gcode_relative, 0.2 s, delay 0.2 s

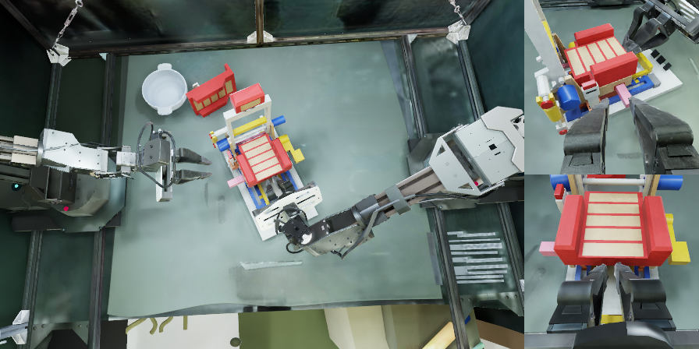R -20 -9 95, 68 27 -68, 38 -93 1, 6. L 9 138 140, 1 -91 -42, -100 -2 0, 20. Camera -204 20 861, 26 -1 -97, -6 -100 -1

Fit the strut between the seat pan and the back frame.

T1 G91 G1 X-11.4 Y-4.8 Z2.0 A0.0 B0.0 C0.0 S5.7
T2 G91 G1 X21.9 Y17.0 Z5.8 A-1.3 B0.0 C4.1 S20.1
